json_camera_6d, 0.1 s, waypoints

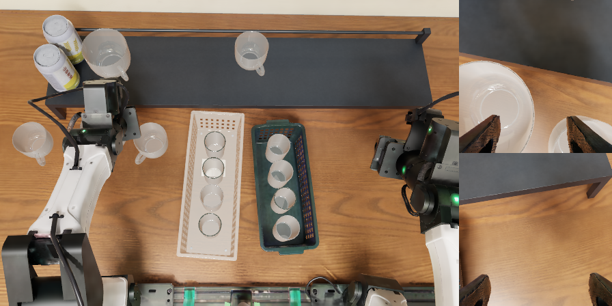R 329 -12 759, 8 -35 93, 99 15 -3, 70. L -249 -76 872, -13 -27 96, 98 -17 8, 49. Camera 928, 3 -31 -95
{"right": {"position": [0.329, -0.012, 0.759], "rotation": [0.133, -0.925, -0.357, 0.988, 0.152, -0.025], "gripper": 0.070}, "left": {"position": [-0.249, -0.076, 0.872], "rotation": [-0.141, -0.949, -0.283, 0.982, -0.171, 0.084], "gripper": 0.049}}

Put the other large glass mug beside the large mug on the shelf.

{"right": {"position": [0.329, -0.012, 0.759], "rotation": [0.129, -0.926, -0.354, 0.989, 0.148, -0.028], "gripper": 0.070}, "left": {"position": [-0.251, -0.075, 0.872], "rotation": [-0.144, -0.950, -0.276, 0.982, -0.172, 0.081], "gripper": 0.050}}
